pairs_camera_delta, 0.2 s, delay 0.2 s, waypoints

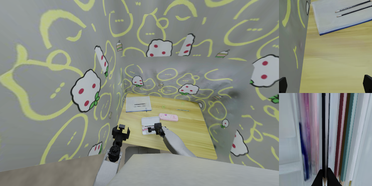R 182 368 834, -4 29 96, -10 -95 29, 5. L -144 296 668, 3 -31 95, 97 23 4, 89. Base. Camera 910, 1 -58 -82

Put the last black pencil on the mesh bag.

R: position x=-2 y=-12 z=-18 rotation rx=+2.0 ry=-0.1 rz=-0.1 grip=-5 | L: position x=-1 y=-1 z=+0 rotation rx=+0.1 ry=+0.0 rz=-0.1 grip=-1
